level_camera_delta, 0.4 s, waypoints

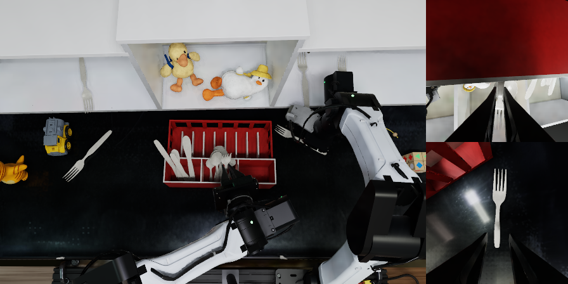R 257 794 231, -7 100 4, 48 0 88, 32. L 21 721 130, -25 52 82, -97 -7 -25, 11. Camera 848, -2 96 27, 100 2 0

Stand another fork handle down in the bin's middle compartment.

R499537492500500500499 L503482485500500500518
